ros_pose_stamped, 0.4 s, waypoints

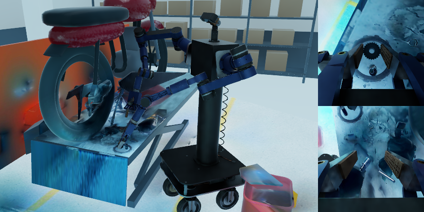R 480 -166 118, 33 28 -90, 64 -77 0, 57. L 607 48 30, 48 -15 -86, -31 -95 -1, 37. Camera 939 1675 891, -32 -88 -34, -94 34 0
right_pose: {position: {x: 0.4801, y: -0.1657, z: 0.1184}, orientation: {x: -0.917, y: -0.331, z: -0.209, w: 0.076}}
right_gripper: {position: 0.0574}
left_pose: {position: {x: 0.6066, y: 0.0482, z: 0.0304}, orientation: {x: 0.953, y: -0.153, z: 0.259, w: 0.038}}
left_gripper: {position: 0.0370}

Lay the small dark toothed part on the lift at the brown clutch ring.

right_gripper: {position: 0.0595}
left_pose: {position: {x: 0.6069, y: 0.0491, z: 0.0278}, orientation: {x: 0.953, y: -0.153, z: 0.259, w: 0.038}}
left_gripper: {position: 0.0523}
